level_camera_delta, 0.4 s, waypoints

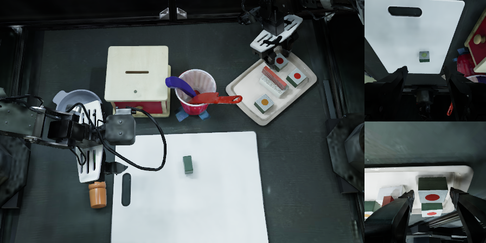R 263 841 497, 24 93 -28, 77 -1 63, 45. L -126 706 199, 51 86 3, -7 0 100, 57. Camera 866, 0 94 35, 100 0 0

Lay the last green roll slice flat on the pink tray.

R486437491511495513511 L500500501500501500502
